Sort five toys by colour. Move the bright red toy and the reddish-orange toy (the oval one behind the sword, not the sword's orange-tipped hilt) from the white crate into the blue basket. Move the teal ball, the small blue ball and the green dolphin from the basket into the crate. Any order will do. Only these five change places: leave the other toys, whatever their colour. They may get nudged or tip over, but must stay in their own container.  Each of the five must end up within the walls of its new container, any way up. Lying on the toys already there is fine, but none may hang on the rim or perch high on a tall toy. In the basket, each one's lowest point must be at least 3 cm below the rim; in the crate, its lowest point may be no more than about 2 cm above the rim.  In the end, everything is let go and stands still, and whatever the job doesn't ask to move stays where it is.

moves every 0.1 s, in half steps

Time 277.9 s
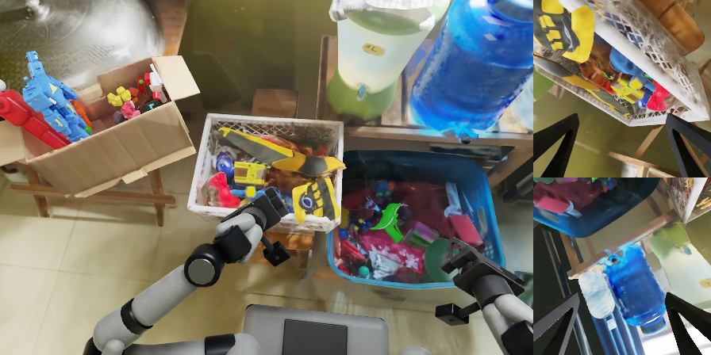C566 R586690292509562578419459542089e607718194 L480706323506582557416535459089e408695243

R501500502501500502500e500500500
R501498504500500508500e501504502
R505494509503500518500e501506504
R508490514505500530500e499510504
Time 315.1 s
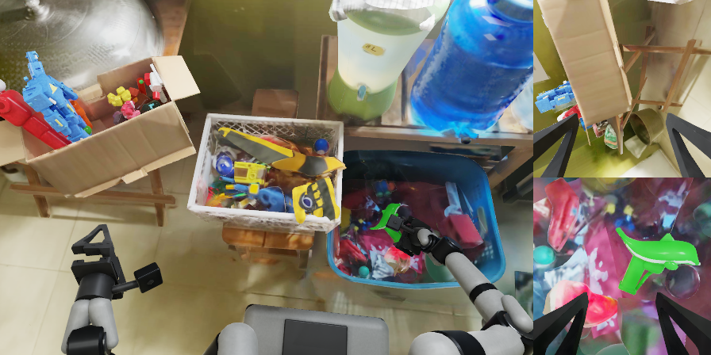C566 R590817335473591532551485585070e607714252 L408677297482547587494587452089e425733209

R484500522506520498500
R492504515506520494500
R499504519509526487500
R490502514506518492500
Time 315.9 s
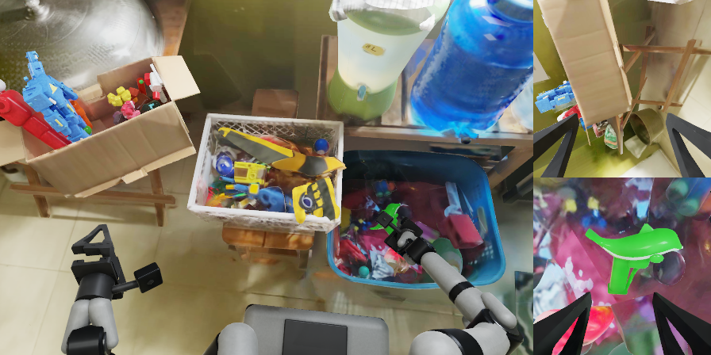C566 R589821339500590544567467566063e603721254 L408677297482547587494587452089e425733209

R498502515509522487500
R496502514508518491495
R490500514505512496495
R503496510504510499500
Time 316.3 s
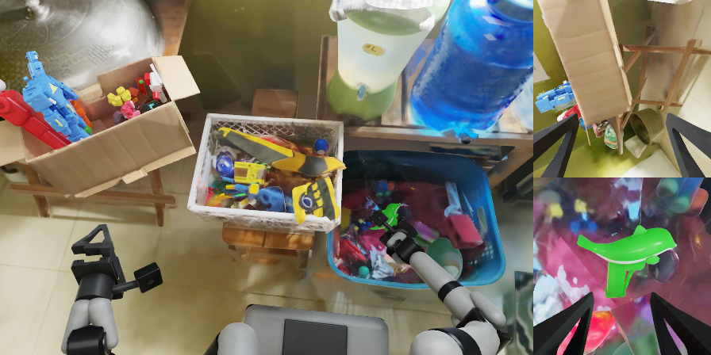C566 R588822340510588547571460559059e600725255 L408677297482547587494587452089e425733209

R506496506502506499500
R504494507
R502494508
R502494508
R502494508
R504494507
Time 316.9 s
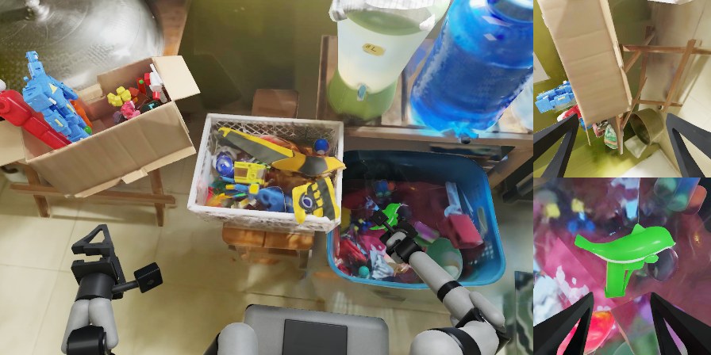C566 R588822340511587547571460557059e599725255 L408677297482547587494587452089e425733209

R504496505
hold
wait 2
R501508504
R502516506502500501500
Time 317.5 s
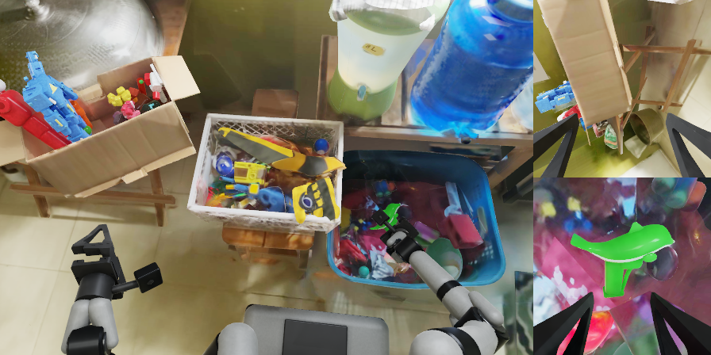C566 R589822341512587547572460556059e598726256 L408677297482547587494587452089e425733209

R500534515507498502500
R498550521511496501500
R494564516506498500500
R490562516504498501500
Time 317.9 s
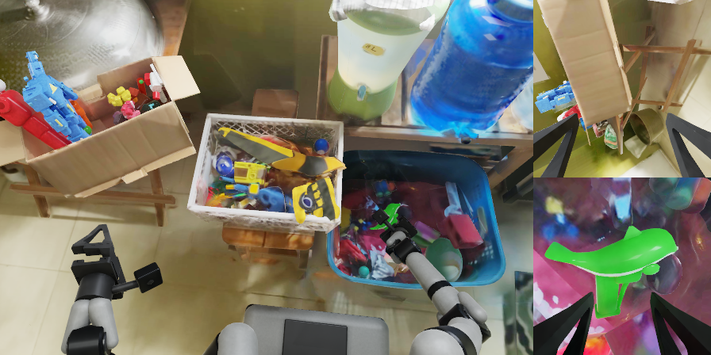C566 R591831346512584553573456553059e592732258 L408677297482547587494587452089e425733209

R491550513
R491544505
R494526506
R490516507
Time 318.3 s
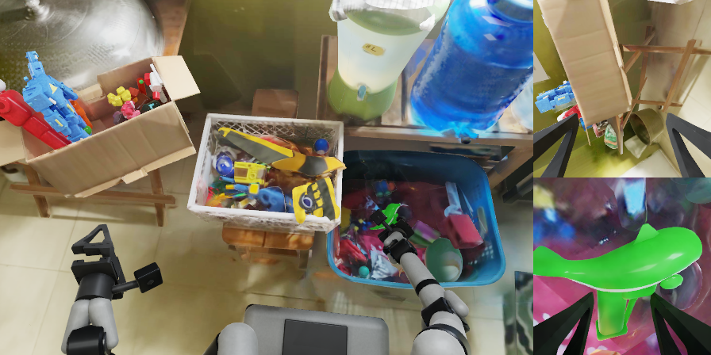C566 R591838348512584553573456553059e585735262 L408677297482547587494587452089e425733209

R491508505501496502495
R494504502501496502495
R494502500500496500490
R498502499500496500490
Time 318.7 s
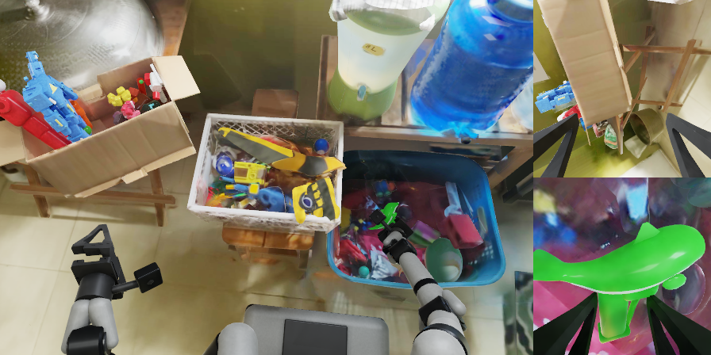C566 R591838348511584553573456553048e583736262 L408677297482547587494587452089e425733209

R498502499500498500490
R498502499500498500490
R498500499500498500490
R498500501502498499490
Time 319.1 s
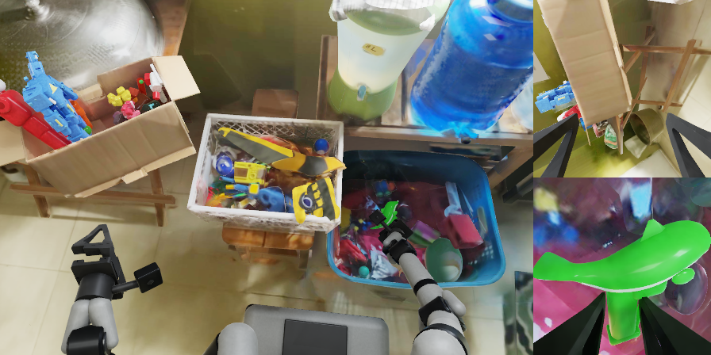C566 R590839348511584553573457553034e583736262 L408677297482547587494587452089e425733209

R500500500500498500490
R500500500500500500490
R500500500500500500495
R500500500500500500495
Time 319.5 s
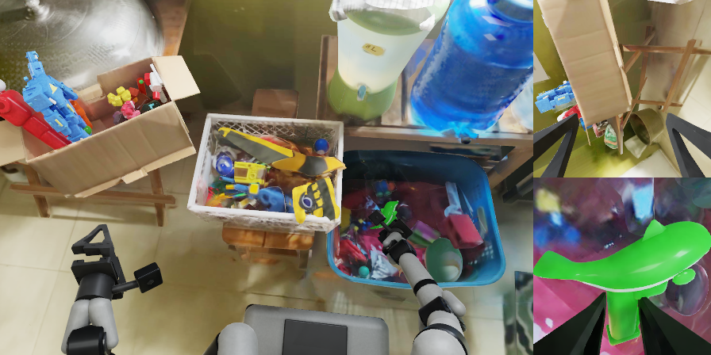C566 R590839348511584554572457554033e584736262 L408677297482547587494587452089e425733209

R499492498500500500495
R501486496500500500505
R503468491
R506452486
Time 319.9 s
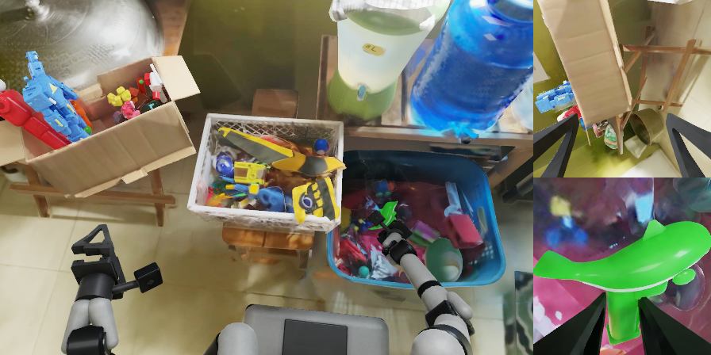C566 R588835346509584553572458555033e588734259 L408677297482547587494587452089e425733209

R508426485
R513404488
R515402489e563454466
R517410488e551458470
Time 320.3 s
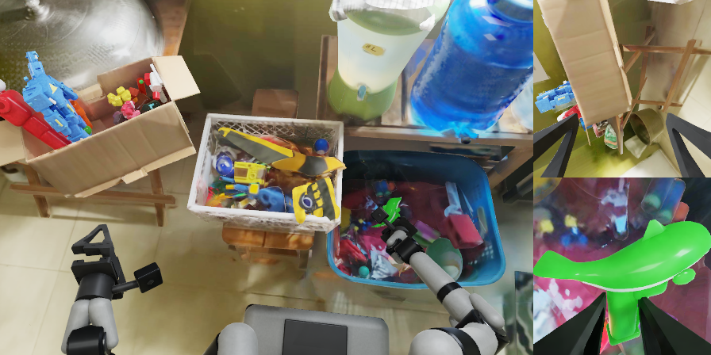C566 R588818344509584554572457555033e600726254 L408677297482547587494587452089e425733209

R514438490
R512462490
R507480496
R500490500
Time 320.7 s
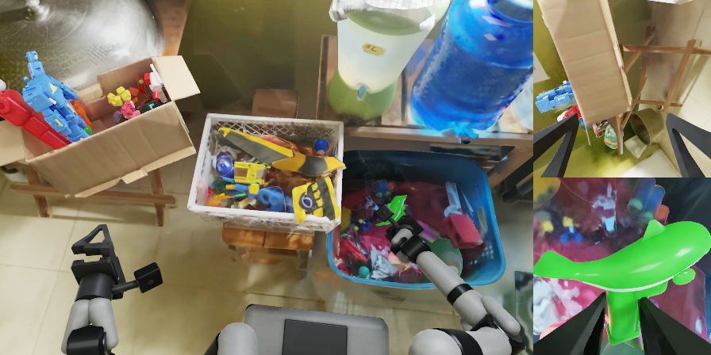C566 R589811343510584554572457554033e604722251 L408677297482547587494587452089e425733209

hold
hold
R497486503
R494474506499498502500
R486442521497496505500
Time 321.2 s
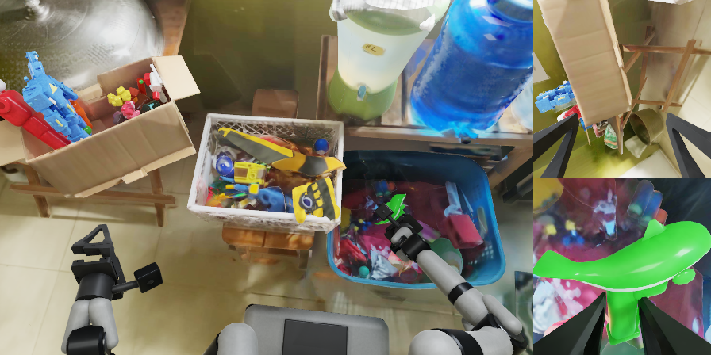C566 R588808343509584553572458555033e605720252 L408677297482547587494587452089e425733209

R481422527496494507500
R472398538497492511500
R472392538495492512500
R474388539495492512500
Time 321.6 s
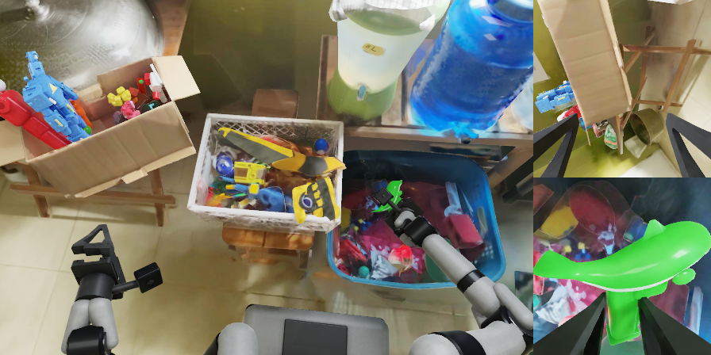C566 R582790349499587549572466561033e607710255 L408677297482547587494587452089e425733209

R472388540495492512500
R471384542497492511500
R469380543499492511500
R460382539502490512500
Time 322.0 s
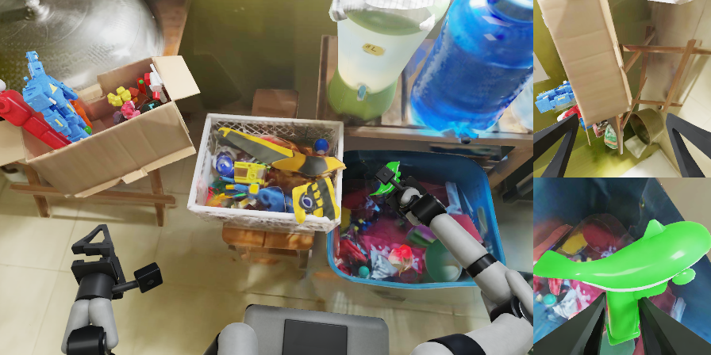C566 R577769356490588546571474566033e607700259 L408677297482547587494587452089e425733209

R455384539503490511500
R448386535506490513500
R445384533508490512500e492472515
R447386531508488512500
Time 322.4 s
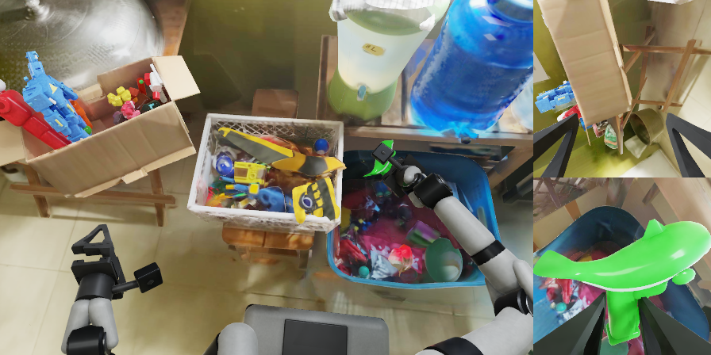C566 R568747362479585548568478570033e606692262 L408677297482547587494587452089e425733209

R447388531508488512500
R446392529509488510500
R442390530509488510500
R429406520506486506500
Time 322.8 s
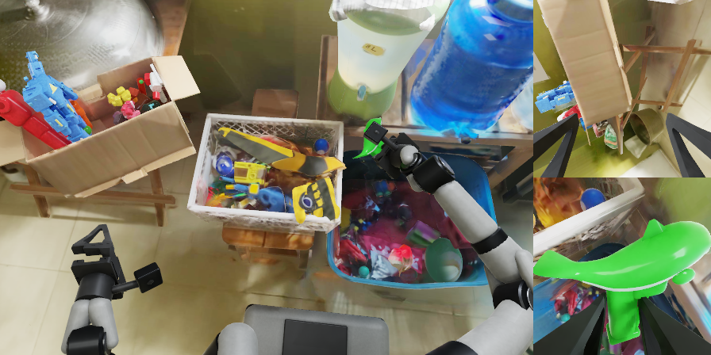C566 R557727368470581550563477574033e603686266 L408677297482547587494587452089e425733209

R417416515507482502500
R415434509506480498500
R428450505505482494500
R435464501502484493500
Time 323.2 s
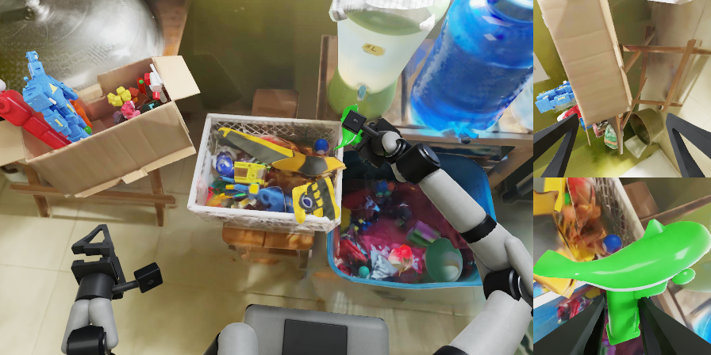C566 R542714369464580548553475581033e597680271 L408677297482547587494587452089e425733209

R456476501503490495500
R452472502505490496500
R444474500503488495500
R429468499503482495500
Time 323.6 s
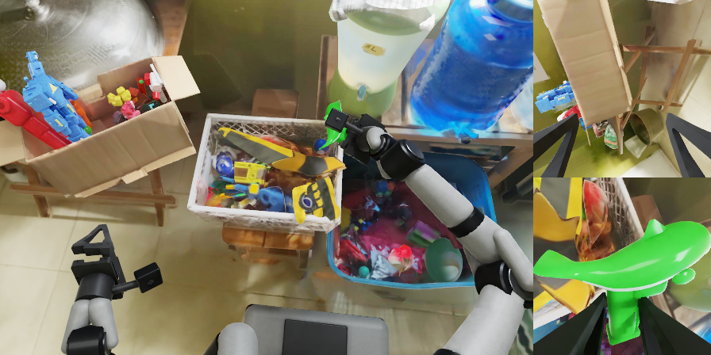C566 R531710369463580547545472585033e593677274 L408677297482547587494587452089e425733209

R450474501503488497500
R453484497505490494500
R441494493504488493500
R423494488504486493500
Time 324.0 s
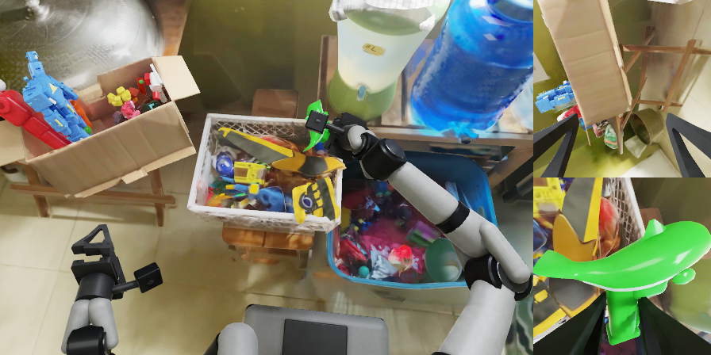C566 R521707368462580545537468587033e588675277 L408677297482547587494587452089e425733209

R421498486505486494500
R429506486505488494500
R431514485504490493500
R453506489505494494500
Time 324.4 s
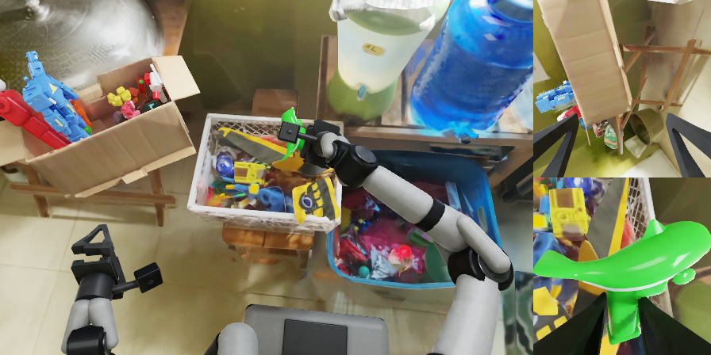C566 R506709364461581543528466590033e581675280 L408677297482547587494587452089e425733209

R449504490505492494500
R445508490506492494500
R423512481504488493500
R446506487503492495500
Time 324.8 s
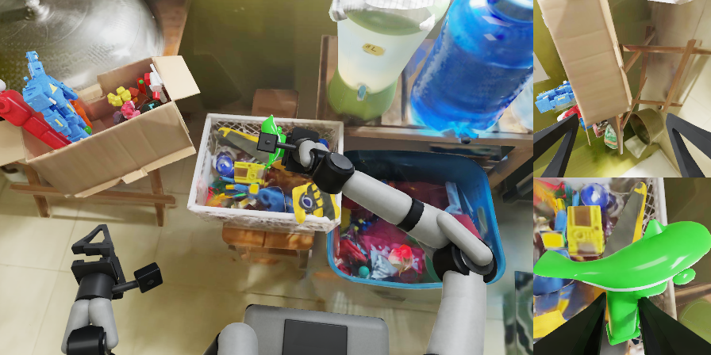C566 R495711361461582543521463590033e575675283 L408677297482547587494587452089e425733209

R451506490505494496500
R447516491506492494500
R430524484504488493500
R435536484503490495500
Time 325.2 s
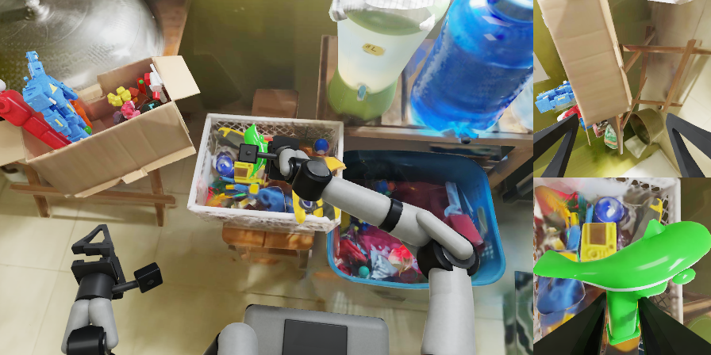C566 R485715358462582542514460591033e568677285 L408677297482547587494587452089e425733209

R450542492505492496500
R463544496503494497500
R481550499
R489540505
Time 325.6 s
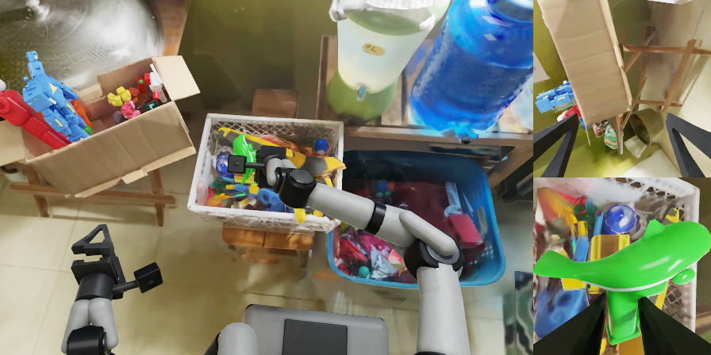C566 R479723357462582542511459590033e564680287 L408677297482547587494587452089e425733209

R495538504
R495532504
R492522502
R492518502
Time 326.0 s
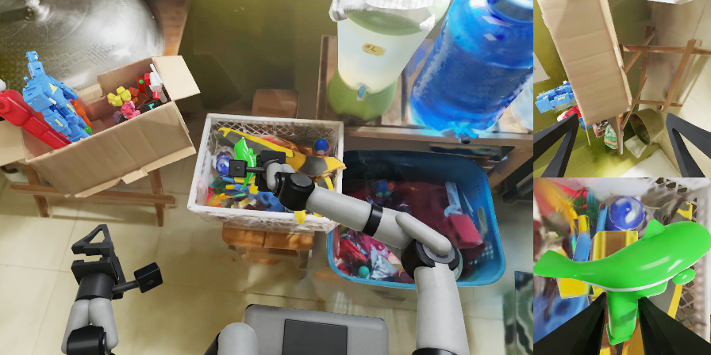C566 R478729357462583542511459590033e564684287 L408677297482547587494587452089e425733209

R495516504
R495516504
R497516503
R494516502
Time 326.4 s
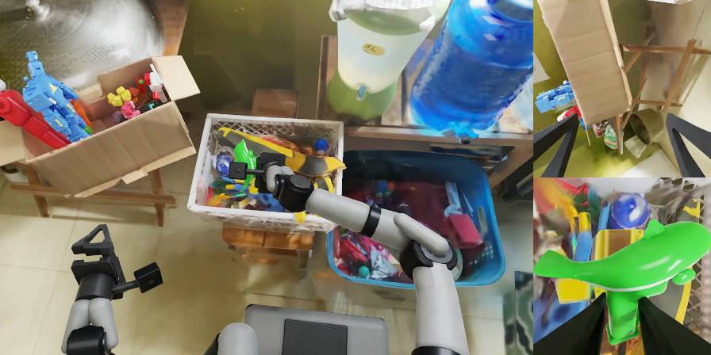C566 R478732357462583542511459590033e564686287 L408677297482547587494587452089e425733209

R495512504
R497506503502500501514
R497500503502500501514
R496500501502500499510
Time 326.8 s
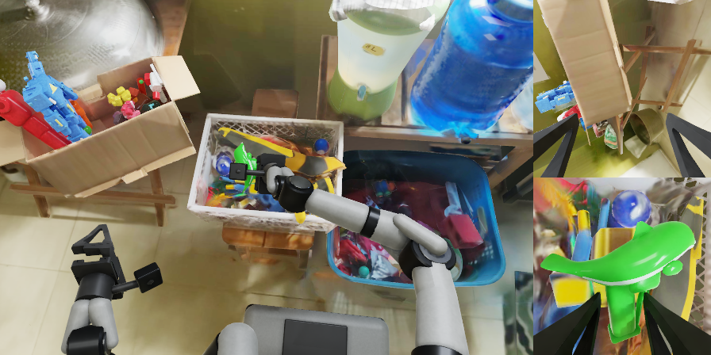C566 R478734358462582542511459590044e563687287 L408677297482547587494587452089e425733209

hold
R496498501
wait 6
R503492497
R505484494
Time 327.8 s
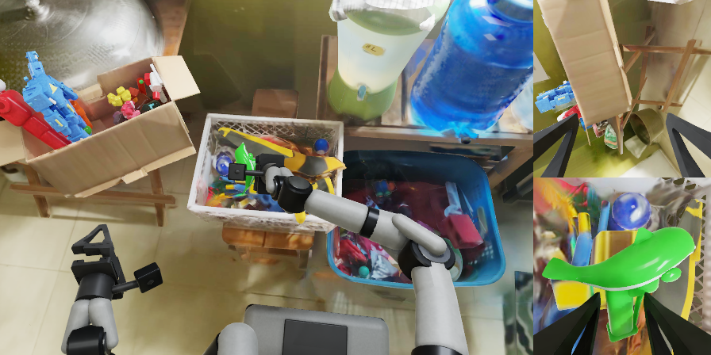C566 R478733358462582543511458590045e564686287 L408677297482547587494587452089e425733209

R514462490
R521440485
R536430495493502504500
R548430508489506505500
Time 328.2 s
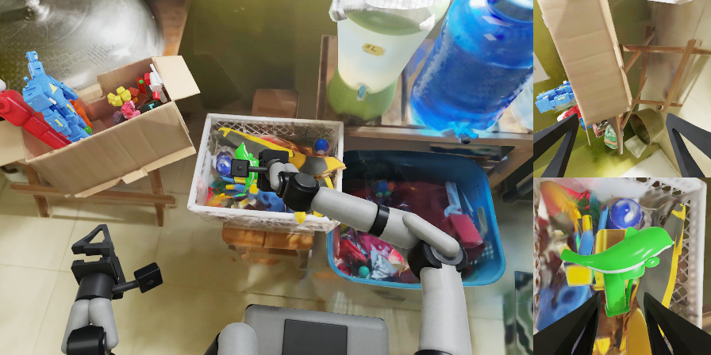C566 R482723356462583542511460591045e567681286 L408677297482547587494587452089e425733209

R562446525487508504500
R560460534485508505500
R557470535483508507500
R556476541484510509500
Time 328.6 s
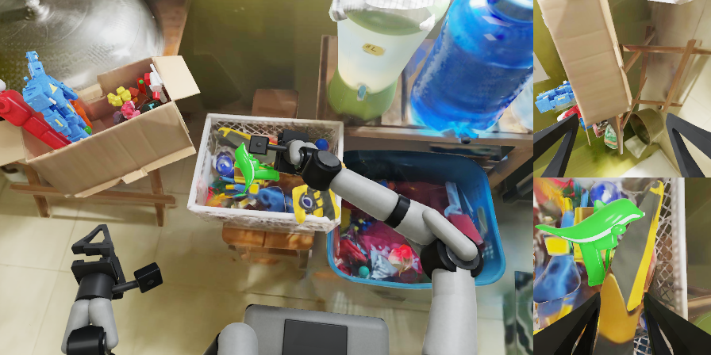C566 R493716363462585535517469593045e570675284 L408677297482547587494587452089e425733209

R553482543485510511500
R545488539486508510500
R537506541488508516500
R530520545492510521500
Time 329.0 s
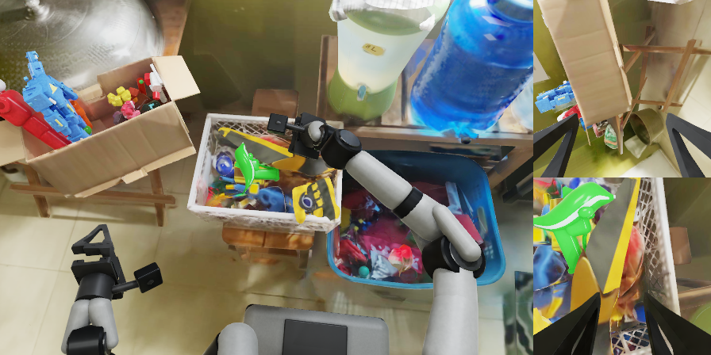C566 R502715372456584531526478594045e571675285 L408677297482547587494587452089e425733209

R527530540491510519500
R515536529492506515505
R503524524496504516505
R499518517498504513500
